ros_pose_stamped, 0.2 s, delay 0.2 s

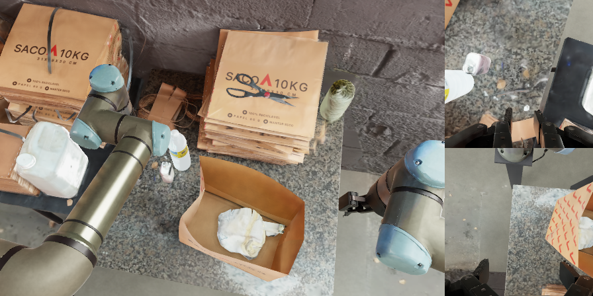R 356 -256 406, 0 0 -100, -8 100 0, 87. L 534 392 177, -4 2 -100, -28 96 3, 29. Camera 92 22 1254, 39 7 -92, 18 -98 0
right_pose: {position: {x: 0.3563, y: -0.2560, z: 0.4064}, orientation: {x: -0.039, y: 0.999, z: -0.001, w: 0.000}}
right_gripper: {position: 0.0869}
left_pose: {position: {x: 0.5342, y: 0.3923, z: 0.1775}, orientation: {x: 0.140, y: -0.990, z: -0.014, w: 0.021}}
left_gripper: {position: 0.0287}

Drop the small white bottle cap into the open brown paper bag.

right_pose: {position: {x: 0.3563, y: -0.2559, z: 0.4063}, orientation: {x: -0.038, y: 0.999, z: 0.000, w: 0.001}}
right_gripper: {position: 0.0874}
left_pose: {position: {x: 0.5621, y: 0.4242, z: 0.0680}, orientation: {x: 0.133, y: -0.991, z: -0.002, w: 0.005}}
left_gripper: {position: 0.0282}
